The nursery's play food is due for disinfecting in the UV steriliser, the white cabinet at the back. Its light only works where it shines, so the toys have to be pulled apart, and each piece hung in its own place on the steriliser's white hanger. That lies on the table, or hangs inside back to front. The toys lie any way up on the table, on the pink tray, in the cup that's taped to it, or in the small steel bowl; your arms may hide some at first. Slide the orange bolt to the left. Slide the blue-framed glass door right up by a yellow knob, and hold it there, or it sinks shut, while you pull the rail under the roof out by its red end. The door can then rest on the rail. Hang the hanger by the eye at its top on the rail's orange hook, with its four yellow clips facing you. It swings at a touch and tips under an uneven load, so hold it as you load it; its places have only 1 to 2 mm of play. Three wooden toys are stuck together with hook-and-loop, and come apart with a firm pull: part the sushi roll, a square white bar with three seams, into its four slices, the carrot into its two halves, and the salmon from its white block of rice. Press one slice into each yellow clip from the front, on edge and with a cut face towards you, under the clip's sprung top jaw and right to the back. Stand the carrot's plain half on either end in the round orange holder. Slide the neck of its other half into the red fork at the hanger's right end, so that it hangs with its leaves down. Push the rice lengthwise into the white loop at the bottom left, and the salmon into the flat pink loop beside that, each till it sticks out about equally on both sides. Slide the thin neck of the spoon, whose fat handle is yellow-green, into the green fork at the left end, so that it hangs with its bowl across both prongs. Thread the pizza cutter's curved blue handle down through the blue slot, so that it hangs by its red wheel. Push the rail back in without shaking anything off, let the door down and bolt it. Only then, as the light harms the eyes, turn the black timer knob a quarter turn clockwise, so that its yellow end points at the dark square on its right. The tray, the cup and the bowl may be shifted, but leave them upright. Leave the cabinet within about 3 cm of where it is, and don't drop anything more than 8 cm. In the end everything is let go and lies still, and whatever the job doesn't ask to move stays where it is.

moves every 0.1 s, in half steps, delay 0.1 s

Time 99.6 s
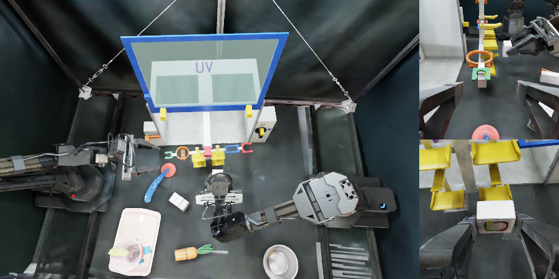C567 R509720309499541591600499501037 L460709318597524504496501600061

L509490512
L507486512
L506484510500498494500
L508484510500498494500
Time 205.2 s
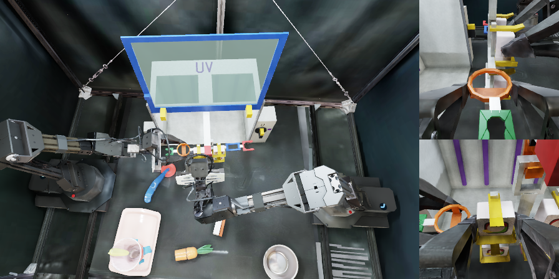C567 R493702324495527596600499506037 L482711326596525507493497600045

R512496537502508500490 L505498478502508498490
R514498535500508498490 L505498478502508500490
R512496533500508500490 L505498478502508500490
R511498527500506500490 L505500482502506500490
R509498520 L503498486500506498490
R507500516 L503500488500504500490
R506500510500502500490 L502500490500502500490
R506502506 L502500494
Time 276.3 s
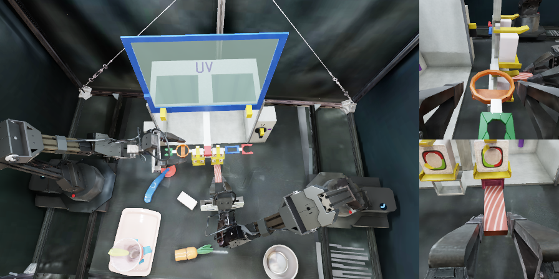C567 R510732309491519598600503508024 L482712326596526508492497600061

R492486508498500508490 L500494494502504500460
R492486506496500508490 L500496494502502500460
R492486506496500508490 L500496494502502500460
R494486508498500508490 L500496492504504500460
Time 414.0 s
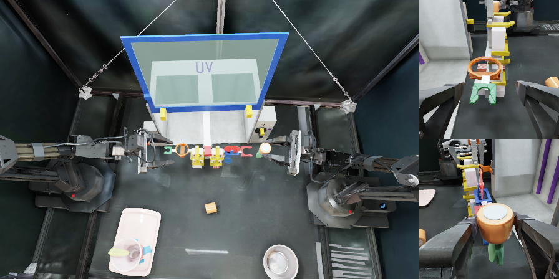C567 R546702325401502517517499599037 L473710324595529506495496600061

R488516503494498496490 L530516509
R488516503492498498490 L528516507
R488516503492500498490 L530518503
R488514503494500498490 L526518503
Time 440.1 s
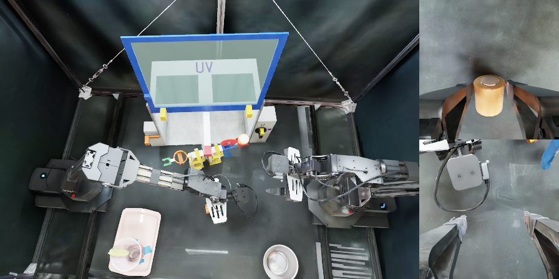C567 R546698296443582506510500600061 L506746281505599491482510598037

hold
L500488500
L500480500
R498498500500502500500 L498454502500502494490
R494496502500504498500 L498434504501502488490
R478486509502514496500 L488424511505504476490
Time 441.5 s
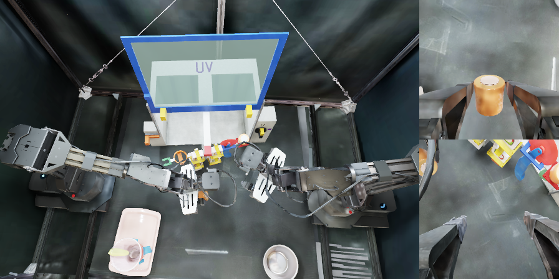C567 R527691301457582537554491584061 L497713288555583496494509599037

R439490513523538511500 L473442529504504456490
R438492511523536515500 L474448533504504458490
R440492511523536517500 L474448535504502458490
R443496513525536519500 L474450539504502458490
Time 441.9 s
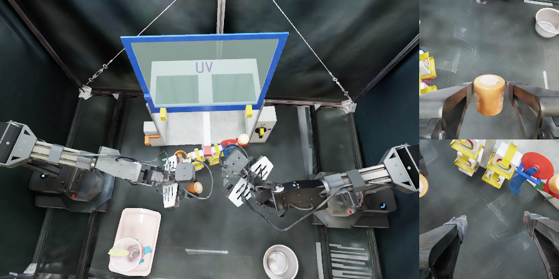C567 R516691302462574556573487567061 L491701292576564496499508600037

R443496513525534521500 L476452537504502458490
R445496513525530525500 L476456539506502458490
R445496515525530527500 L476458539508500458490
R447496513527528529500 L476462543508500458490
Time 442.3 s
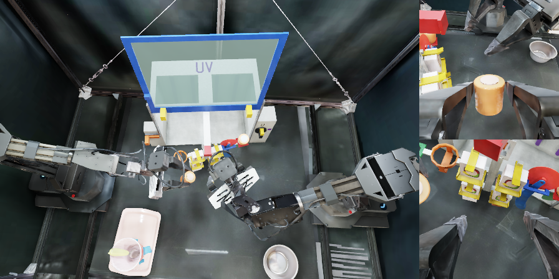C567 R506693303466561571587491549061 L486689298591540496502506600037

R447494515528526531500 L476466545510498459490
R449494514526524531500 L476474551510498459490
R449492516526522533500 L477482555510498461490
R459496516521518529500 L479500565510498465490
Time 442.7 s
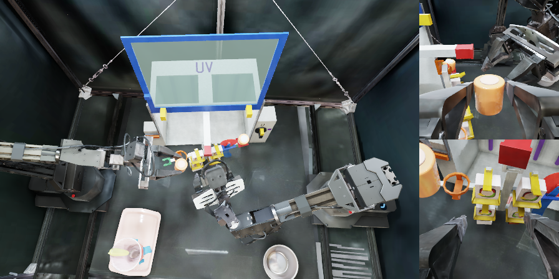C567 R497695305469545584594501534061 L481680306599513498502499600037

R469500518517514523500 L483516567509496472490
R483494515511508515500 L492524548505498486490
R495494514508504510500 L500540536500500494490
R501494516506502506500 L505550530
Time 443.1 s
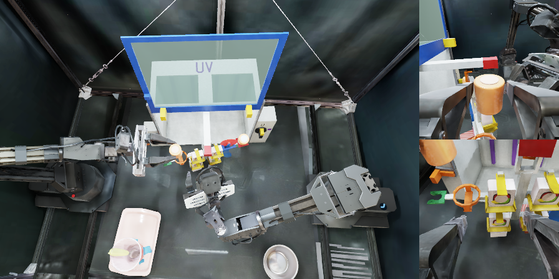C567 R492697306469537588595508530061 L478679315600497499501494600037

R503494518504502504500 L506556534494498502490
R505498518 L504552532494498502490
R507500520 L505544524
R509496518 L505540520
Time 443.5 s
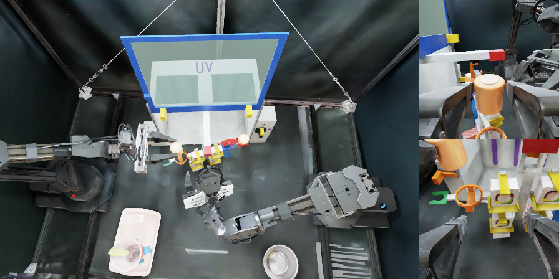C567 R492699306469536588595509530061 L478684319600494499501495600037

R507494518 L505542516496500506490
R509494516 L505544514496500506490
R507492516 L505542514496498506490
R507492516 L505542512496498506490
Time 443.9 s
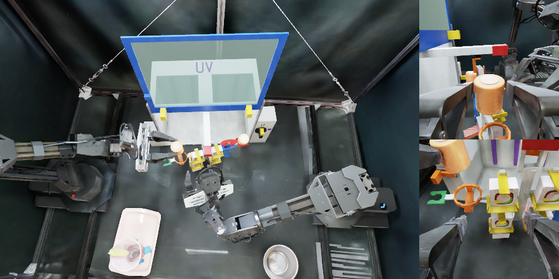C567 R492699307469536588595509530061 L478687320600494498502496600037

R507492516 L504538510496498506490
R509492516 L505534512496498506490
R507490514 L505530512496496506490
R509490516 L505528512496496506490
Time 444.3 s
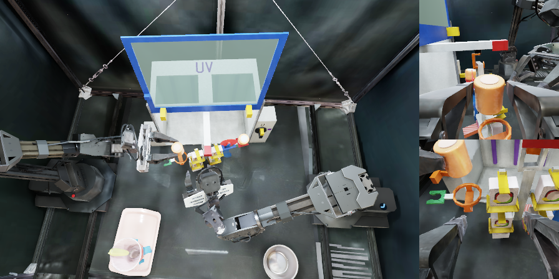C567 R492700307469536588595509530061 L478689320600494498502496600037

R507488514 L502526508496498506490
R507488514 L502526506496498506490
R507490514 L504526506496498506490
R507488514 L504526508496498506490
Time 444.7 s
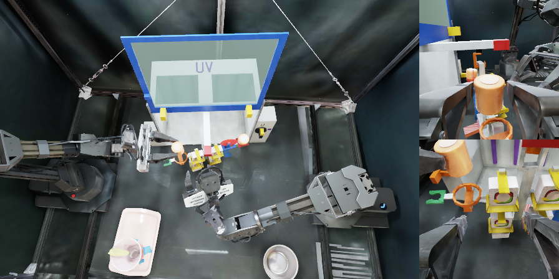C567 R492700307469536588595509530061 L478689320600494498501496600037

R507488514 L504524508498498506490
R507488514 L504526506498500506490
R507488514 L504526506496498506490
R507490512 L504524508496498506490
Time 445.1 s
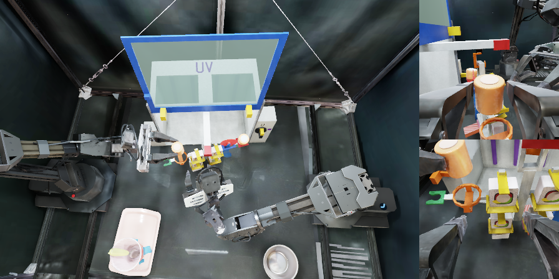C567 R492699307469536588595509530061 L478689320600494498502496600037

R507490512 L504524508498498506490
R506488510 L504524506498498506490
R506490510 L504524506496498506490
R506490510 L502526506496498506490
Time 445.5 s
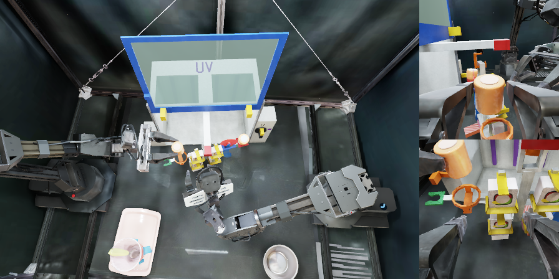C567 R492700308469536588595509530061 L478689321600494498501496600037

R506488510 L504526506496498506490
R506490510 L504524506496498506490
R506488510 L504524506498500506490
R506488510 L504526506498500508490
R506488510 L504524506496500506490
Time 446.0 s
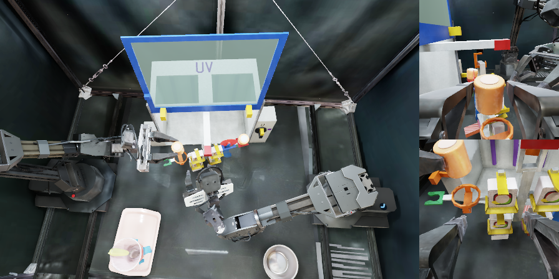C567 R492700308469536588595509530061 L478689320600494498502496600037

R506488508 L504524508496498506490
R504488510 L504522510496496506490
R504488508 L504522510496496506490
R506488508 L504524508496498506490
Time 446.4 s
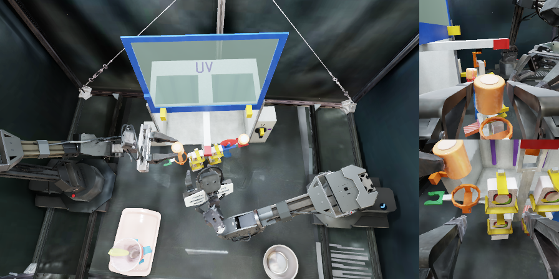C567 R492700308469536588595509530061 L478689321600495498501496600037

R504490510 L504522506496498506490
R504488508 L504522506496498506490
R506488508 L504520506496500504490
R506488508 L504522506496500506490
R504488510 L504522504496500506490
R504488510 L504522508496498506490
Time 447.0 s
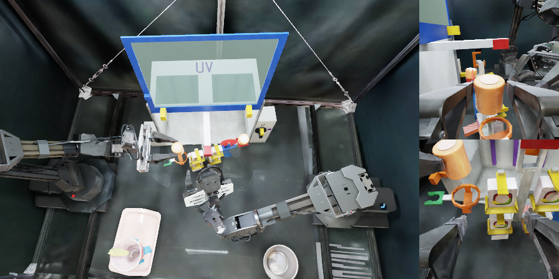C567 R492700308469536588595509530061 L478689320600495497502496600037

R506488508 L504522510496496506490
R506488508 L504522510496498504490
R504488508 L504520506
R504490508 L504522506498498506490
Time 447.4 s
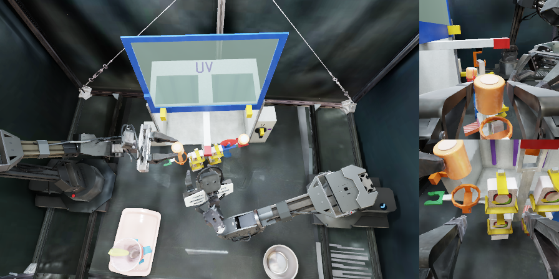C567 R492700308469536588595509530061 L478689320600494498502496600037

R506488510 L504524508496498506490
R506488510 L504522510498498506490
R504490510 L504522506498498506490
R504488508 L504522508496498506490
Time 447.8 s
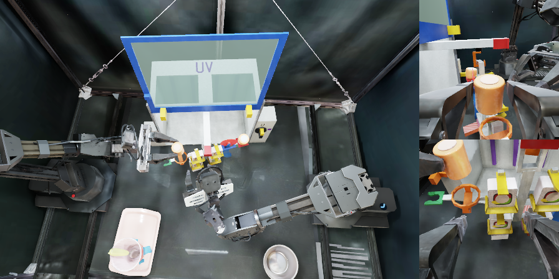C567 R492700308469536588595509530062 L478690320600495498502496600037

R506488508 L504522510496498506490
R504488510 L504522508498498506490
R504488508 L504520508496498504490
R504488510 L504520508496498504490
R507488512 L504520508496498506490
R507486512 L504522508496498506490
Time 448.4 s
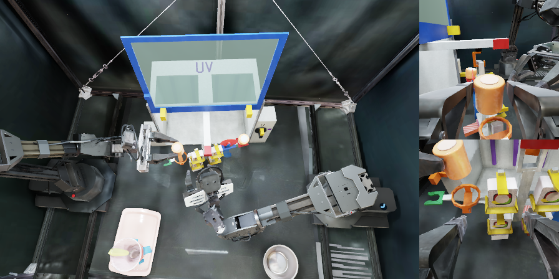C567 R492700308469536588595509530062 L478689320600494498502496600037

R511486515506502504500 L504522508498498506490
R513484517506502504500 L504520508498498504490
R513484519506502504500 L504520508
R513482525506502504500 L504520510496498504490
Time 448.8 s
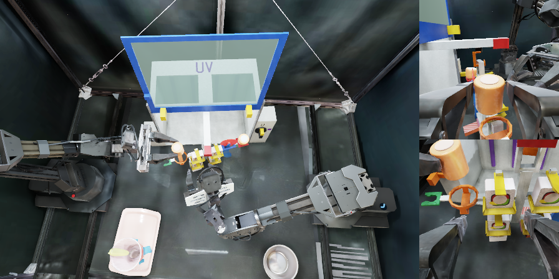C567 R493701309469534589595508530062 L478689320600494498502496600037

R506486540506502504500 L504524508496498506490
R498490550504502504500 L504524508496498506490
R498486544502504504500 L504524508496498506490
R498494540 L504524510496498506490
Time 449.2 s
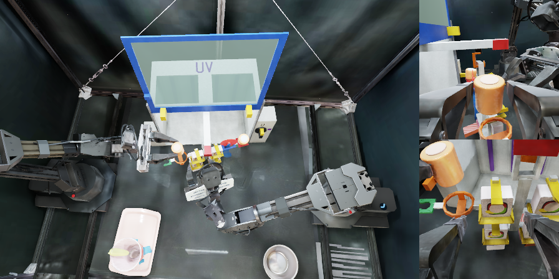C567 R492701315470532590595507530062 L478689320600494497502496600037

R496496532 L504522510496498506490
R493500528 L504524510496498506490
R495498526 L504524510496496506490
R497494520 L504522510496496506490
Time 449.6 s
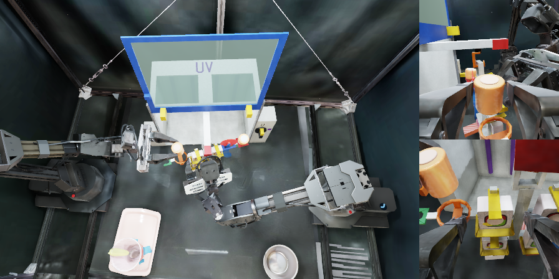C567 R491702319470532590595507529062 L478689320600494498502496600037

R499492514 L504524508496498506490
R500492510 L504522508498498506490
R500490510 L504522506498498506490
R500488508502500504460 L504522506498498506490
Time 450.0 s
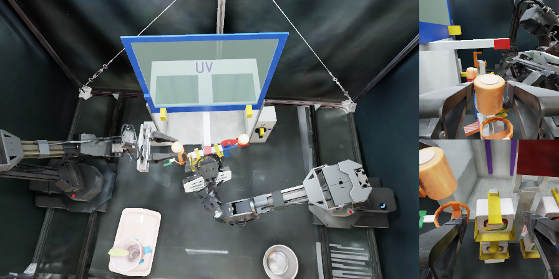C567 R491703319470532590595507530062 L478689321600494498501496600037

R500490508502500502460 L504520506
R502488508502500502460 L504520506
R502490508502502502464 L504522506496500506490
R502490508502502502464 L504522506
